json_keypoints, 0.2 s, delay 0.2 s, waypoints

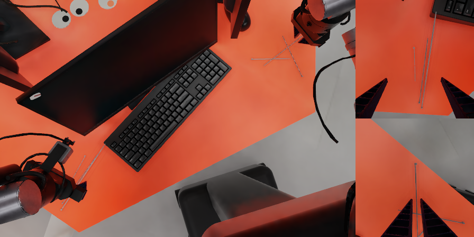R 416 -322 20, 6 -16 -98, -94 -34 0, 17. L 226 459 57, 12 -13 -98, -71 -70 0, 103. Camera 203 138 866, 10 -3 -99, -30 -95 0
{"right": {"points": [408.3, -302.6, 137.7, 432.9, -316.1, 19.6, 398.3, -328.6, 19.5]}, "left": {"points": [210.8, 474.8, 175.0, 181.8, 415.9, 57.2, 269.8, 502.4, 56.8]}}

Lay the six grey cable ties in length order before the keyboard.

{"right": {"points": [407.8, -301.6, 130.4, 431.6, -315.4, 12.2, 398.1, -327.7, 12.3]}, "left": {"points": [210.9, 474.8, 175.0, 181.8, 416.0, 57.1, 269.6, 502.6, 56.7]}}
